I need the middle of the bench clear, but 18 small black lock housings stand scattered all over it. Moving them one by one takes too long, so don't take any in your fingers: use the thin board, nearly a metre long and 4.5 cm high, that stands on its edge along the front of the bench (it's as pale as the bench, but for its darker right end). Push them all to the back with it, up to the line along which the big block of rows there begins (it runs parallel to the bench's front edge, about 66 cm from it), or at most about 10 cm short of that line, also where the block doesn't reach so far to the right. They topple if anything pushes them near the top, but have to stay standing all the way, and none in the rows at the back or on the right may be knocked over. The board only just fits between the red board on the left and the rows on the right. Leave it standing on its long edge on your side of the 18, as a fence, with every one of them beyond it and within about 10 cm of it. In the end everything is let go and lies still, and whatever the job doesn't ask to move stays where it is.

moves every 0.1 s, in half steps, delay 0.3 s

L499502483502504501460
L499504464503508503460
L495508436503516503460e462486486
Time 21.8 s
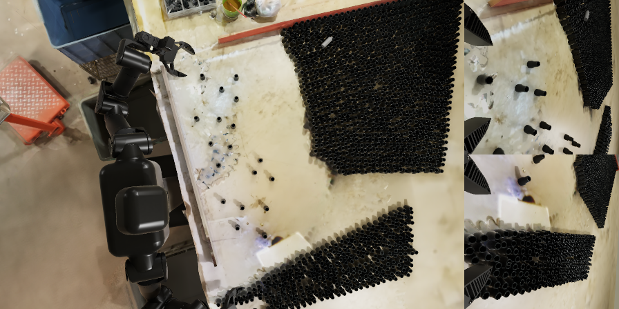C588 R522836117571558539549499413094e421848106 L460841358576558472466500406095e371845315

L492508418505520506472e451480483
L484512405508522509487
L487510395508526507494
L485510388508528507500e452476479
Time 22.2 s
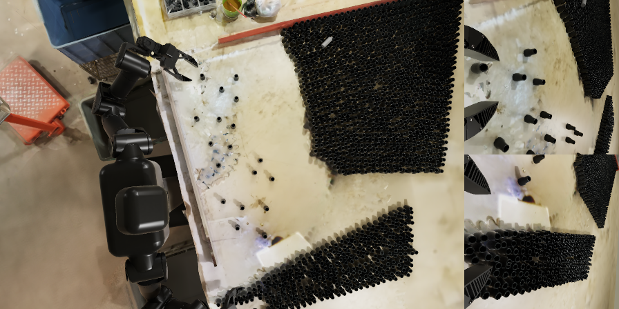C588 R522836117571558539549499413094e421848106 L460841349573559467458501409056e368844313

L483510388508530509500e447464483
L477512392509530511500
L479510393510530509500
L478510390508532507500e461462492
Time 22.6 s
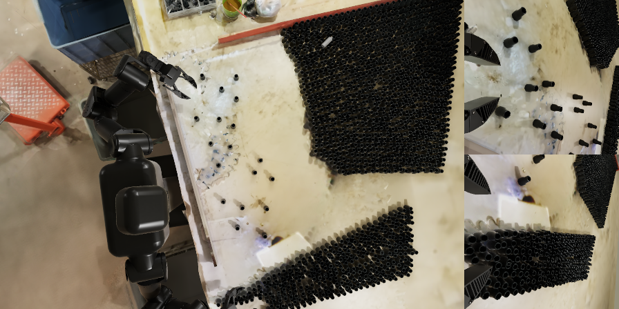C588 R522836117571558539549499413094e421848106 L457843325562566456440503420047e358840308

L476510388508532507500e460452500
L471514392511534512500
L473512391512538510500
L473516391512542510500
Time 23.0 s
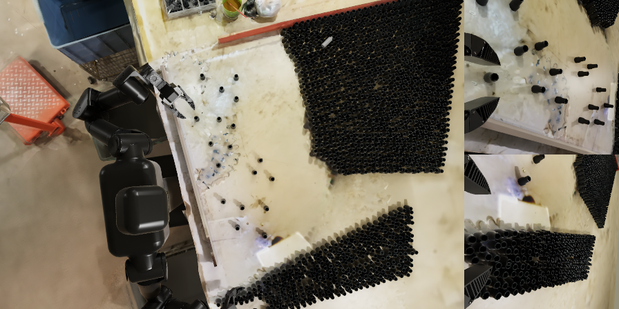C588 R522836117571558539549499413094e421848106 L454845306550570449426504433047e353835307

L473518393513544512500e512440562
L478520409511540512500e521418580
L477524426511536512500
L485526447506520506500
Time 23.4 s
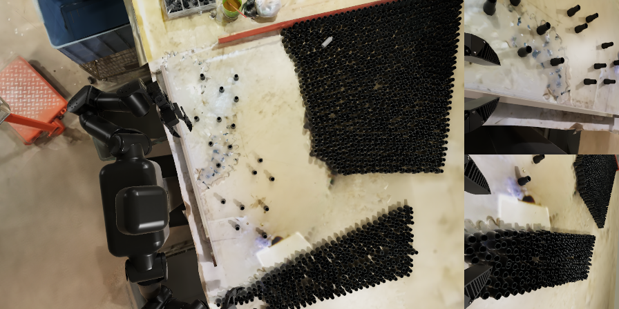C588 R522836117571558539549499413094e421848106 L449847284530578445410503456047e351826312

L487530462505508506500
L488520484
L489510496
hold
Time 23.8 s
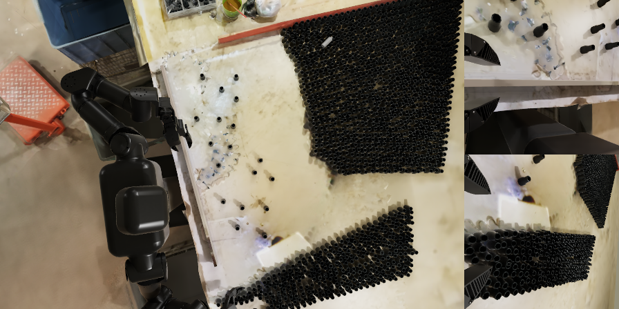C588 R522836117571558539549499413094e421848106 L447851270517581444404502473047e355803327

hold
hold
L501512496498500499500
L502526492496500499500
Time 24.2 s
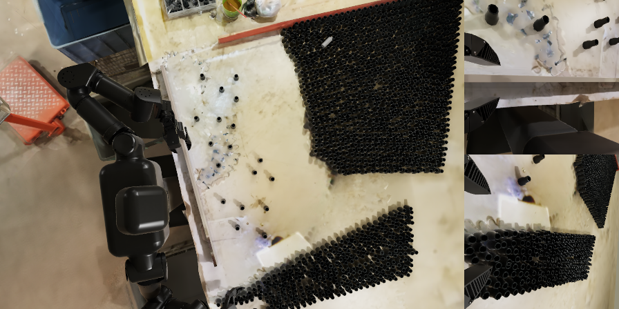C588 R522836117571558539549499413094e421848106 L445853269515582445403500474047e356793329

L502536488494500500500
L502538486494500500500
L499532489
L499524491
L499514496e512488508
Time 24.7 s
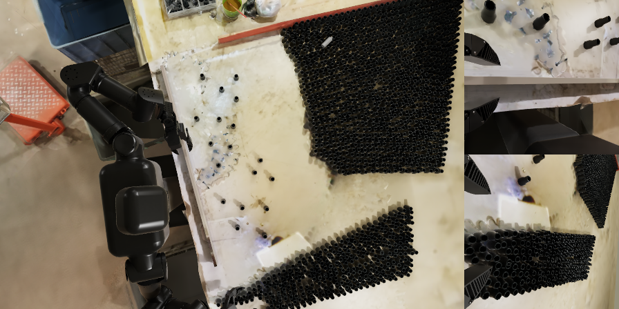C588 R522836117571558539549499413094e421848106 L447858267516581443403501474047e357793330

L499506497e507488504
hold
hold
hold
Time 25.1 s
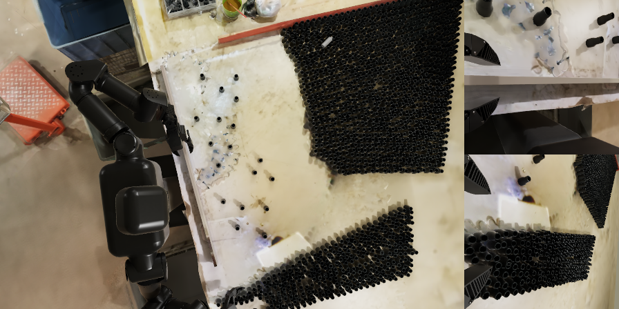C588 R522836117571558539549499413094e421848106 L447862266516580442403501474047e360792332

L500500500500500500460
L500500500500500500460
L500500500500500500463
L500500500500500500482
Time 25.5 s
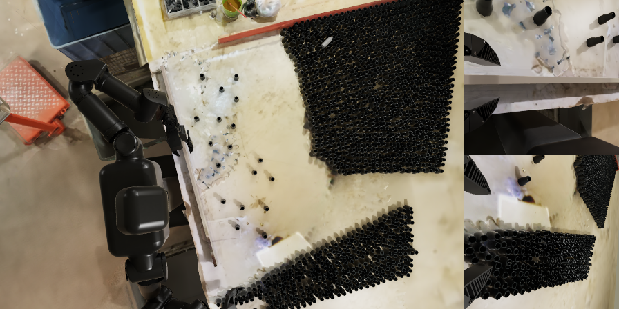C588 R522836117571558539549499413094e421848106 L447862266516580442403500474042e360791332

L498500499499500502488
L498500499499500502488
L498500499500500500488
hold
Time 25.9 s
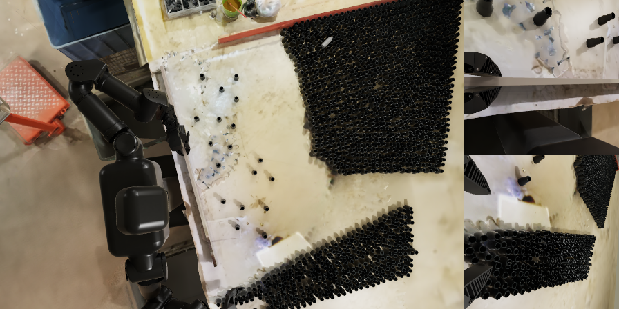C588 R522836117571558539549499413094e421848106 L447862266516580442403501474013e360791332

hold
hold
hold
L506494502502500494490
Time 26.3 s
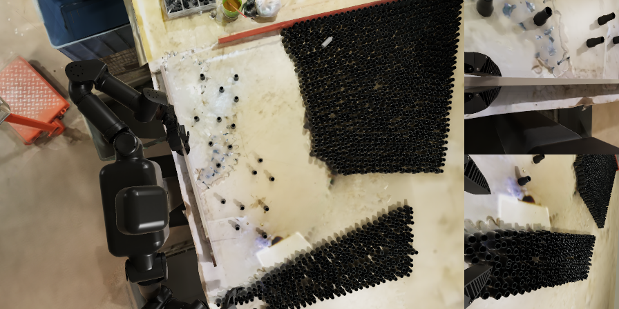C588 R522836117571558539549499413094e421848106 L447862266516580442403501474013e360791332

L511486504504500487490
L522486505505500476490
L530488505508500469490
L532494504506500466490
L535496503507500464490
L542498507507500464490
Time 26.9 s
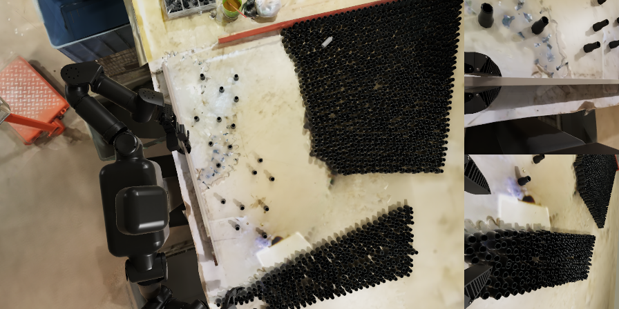C588 R522836117571558539549499413094e421848106 L450860267525580445404513474013e356791329

L549500511506500466490
L563500513503500476490
L572498516501500484490
L582492519502500488490
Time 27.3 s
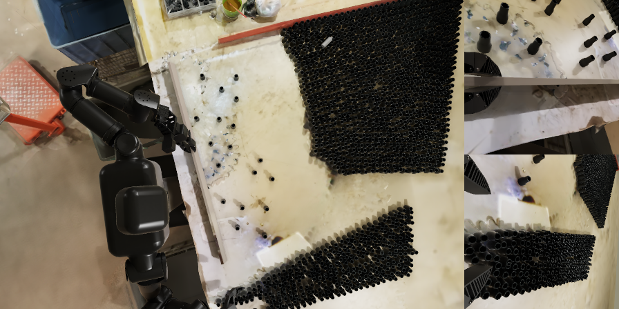C588 R522836117571558539549499413094e421848106 L458860269545575451411538476013e353790326

L583494522
L586490521
L588488521
L587488523
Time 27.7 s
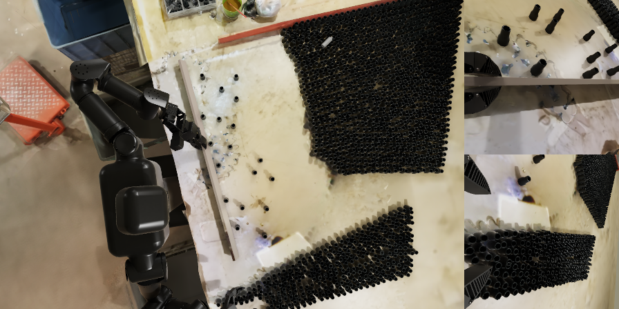C588 R522836117571558539549499413094e421848106 L473861273551571452414545477013e365795335

L587488523
L587488523
L589488524
L589488524
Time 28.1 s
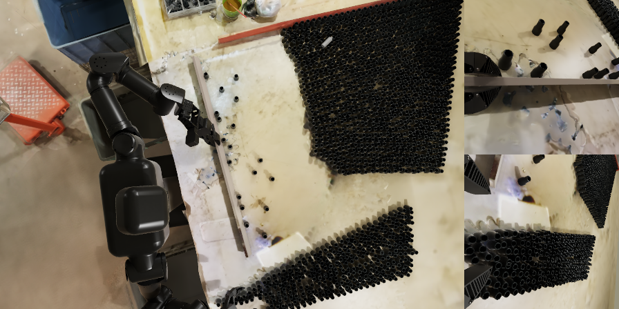C588 R522836117571558539549499413094e421848106 L486862277551571451414545477013e379798342

L589486524
L589486524
L589486524
L590484522
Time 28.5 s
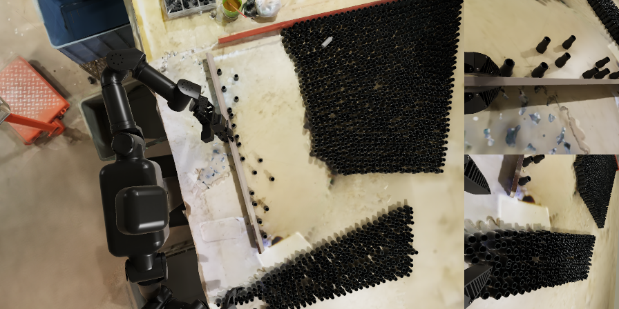C588 R522836117571558539549499413094e421848106 L501862281550571452414545477013e394798345

L589484524
L589484524
L589484524
L590484522
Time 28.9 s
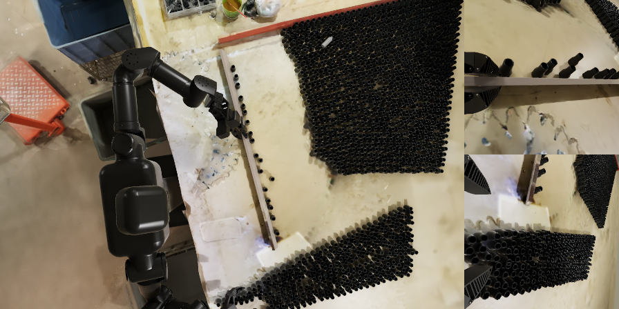C588 R522836117571558539549499413094e421848106 L517862285550571452414545477013e409797346

L588486521
L588484521
L588484521
L590484522
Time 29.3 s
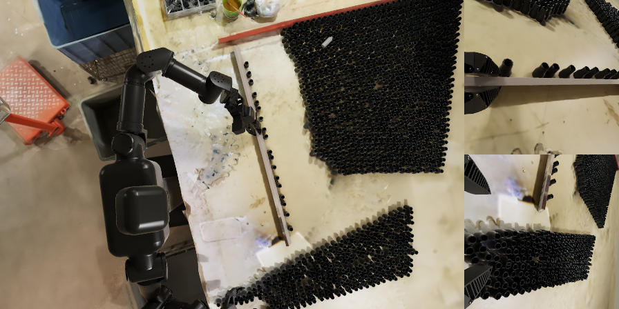C588 R522836117571558539549499413094e421848106 L533862289551572452414546478013e422796344

L588484521
L587484523
L585484522
L574484519
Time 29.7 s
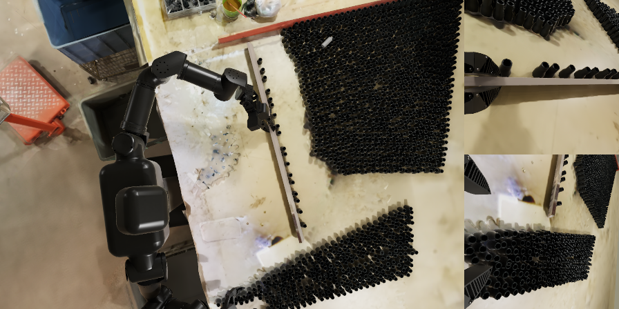C588 R522836117571558539549499413094e421848106 L548862293550572452414546478013e436797339

L564482516
L549484511
L541484509
L518484502494500505490
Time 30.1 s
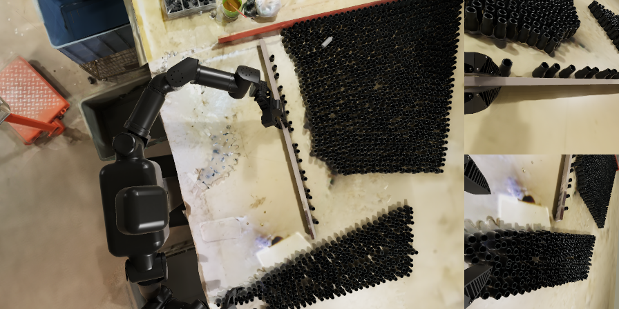C588 R522836117571558539549499413094e421848106 L562862296550572452414546478013e448798332

L503484499493500515490
L493486496491498522490
L490488493492498527490
L494492494492498527490
